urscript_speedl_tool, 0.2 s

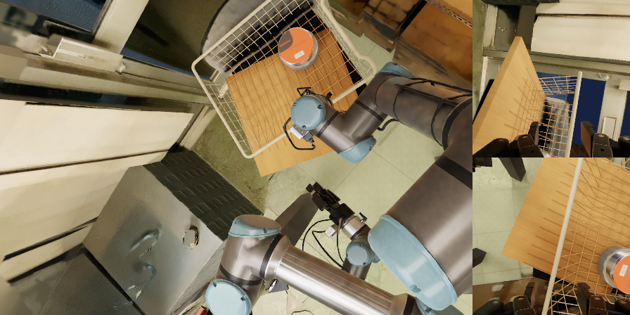R -129 1079 61, 1 100 9, -72 -5 70, 52. L -191 1264 -209, -74 21 64, -27 -96 1, 53. Camera 1442, -36 93 -8, 93 36 0

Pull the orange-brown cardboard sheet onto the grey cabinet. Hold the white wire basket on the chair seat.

speedl(in_tool([0.134, 0.050, 0.175, 0.09, 0.10, 0.33]), a=5) # right
rq_move(102) # right
speedl(in_tool([-0.086, -0.263, 0.053, -0.32, -0.03, 0.26]), a=5) # left
rq_move(101) # left
